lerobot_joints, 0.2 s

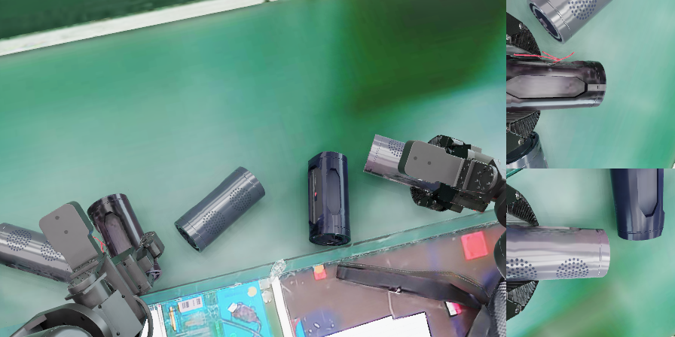R joints -7 -29 14 -76 30 22 35, 488 -372 44, 53 5 -85, 73 -53 43, 61. L joints -11 13 -25 -81 59 34 38, 482 118 48, 55 -8 -83, 20 -95 23, 60. Camera 156 15 976, 40 -12 -91, -28 -96 0
{"right_j1.pos": -6.9, "right_j2.pos": -29.4, "right_j3.pos": 14.0, "right_j4.pos": -76.2, "right_j5.pos": 29.6, "right_j6.pos": 22.3, "right_j7.pos": 34.6, "right_grip.pos": 58, "left_j1.pos": -11.0, "left_j2.pos": 13.4, "left_j3.pos": -24.9, "left_j4.pos": -81.4, "left_j5.pos": 58.6, "left_j6.pos": 34.0, "left_j7.pos": 37.8, "left_grip.pos": 57}

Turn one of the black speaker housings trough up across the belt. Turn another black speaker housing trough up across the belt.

{"right_j1.pos": -10.0, "right_j2.pos": -27.3, "right_j3.pos": 12.6, "right_j4.pos": -77.0, "right_j5.pos": 27.6, "right_j6.pos": 30.5, "right_j7.pos": 40.4, "right_grip.pos": 40, "left_j1.pos": -15.1, "left_j2.pos": 10.3, "left_j3.pos": -29.4, "left_j4.pos": -78.3, "left_j5.pos": 57.3, "left_j6.pos": 34.2, "left_j7.pos": 47.5, "left_grip.pos": 40}
